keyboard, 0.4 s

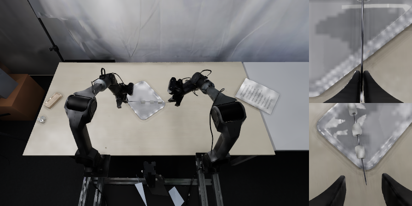R 92 793 508, -54 84 12, 16 -4 99, 43. L -177 865 524, 26 97 0, -3 1 -100, 2. Camera 930, 0 86 51, 100 0 0

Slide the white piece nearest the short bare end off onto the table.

R> a8 f11 w5 k1 q3 j1 x1 L> x2
